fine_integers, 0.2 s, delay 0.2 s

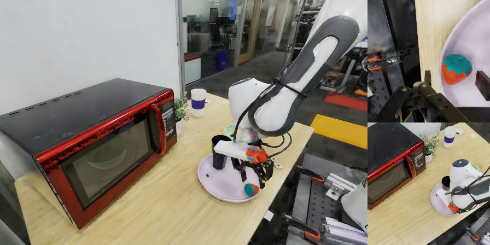R 320 112 56, -31 11 -94, 92 -20 -33, 63. Camera 273 581 554, 50 -69 -53, -81 -58 0
31952,11225,5572,-22154,-17828,2607,6250

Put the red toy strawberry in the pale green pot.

32139,11620,3633,-22100,-17750,2698,6236
